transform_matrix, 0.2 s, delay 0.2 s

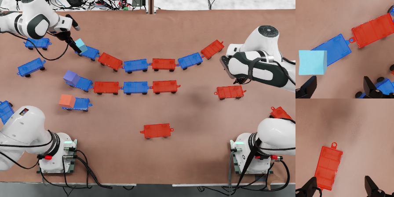R 355 -423 169, 0 -2 -100, 92 38 0, 89. L 554 453 156, 1 -18 -98, -79 -61 11, 89. Camera -93 17 1041, 34 1 -94, 0 -100 -1
right matrix: -0.380 0.925 0.004 0.355 0.925 0.380 -0.016 -0.423 -0.016 -0.002 -1.000 0.169; gripper: 0.089
left matrix: 0.614 -0.789 0.010 0.554 -0.774 -0.605 -0.184 0.453 0.151 0.106 -0.983 0.156; gripper: 0.089

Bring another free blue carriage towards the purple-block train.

right matrix: -0.411 0.912 -0.005 0.346 0.912 0.411 0.002 -0.431 0.004 -0.004 -1.000 0.175
left matrix: 0.574 -0.819 -0.009 0.553 -0.811 -0.567 -0.142 0.519 0.111 0.089 -0.990 0.161
